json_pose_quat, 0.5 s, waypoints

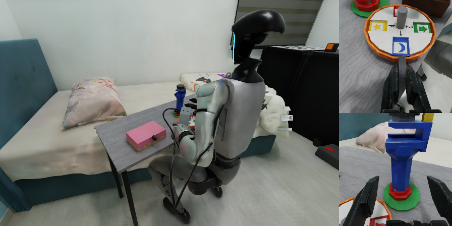R 299 -59 188, 90 43 -4, 43 -90 0, 75. L 183 61 115, 51 -69 -52, -80 -60 0, 10. Camera -272 501 563, 70 -51 -49, -59 -81 0
{"right": {"position": [0.299, -0.059, 0.188], "rotation": [0.153, -0.705, -0.160, -0.674], "gripper": 0.075}, "left": {"position": [0.183, 0.061, 0.115], "rotation": [0.220, 0.779, -0.392, 0.437], "gripper": 0.010}}

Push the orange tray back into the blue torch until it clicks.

{"right": {"position": [0.299, -0.058, 0.188], "gripper": 0.076}, "left": {"position": [0.253, 0.151, 0.228], "rotation": [0.249, 0.739, -0.476, 0.407], "gripper": 0.000}}
